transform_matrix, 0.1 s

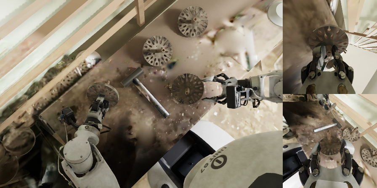R 241 -187 118, 67 69 -29, 75 -59 31, 66. L 481 107 70, 53 -64 -56, 36 -43 83, 16. Camera 255 58 849, 17 -10 -98, -68 -73 -5
right matrix: -0.039 0.745 0.666 0.241 0.422 -0.592 0.687 -0.187 0.906 0.308 -0.292 0.118; gripper: 0.066
left matrix: 0.771 0.359 0.527 0.481 0.637 -0.428 -0.641 0.107 -0.004 0.829 -0.559 0.070; gripper: 0.016

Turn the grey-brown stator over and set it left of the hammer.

right matrix: -0.055 0.739 0.671 0.239 0.458 -0.579 0.675 -0.188 0.887 0.345 -0.306 0.104
left matrix: 0.770 0.352 0.532 0.484 0.638 -0.421 -0.645 0.107 -0.003 0.836 -0.549 0.069; gripper: 0.000
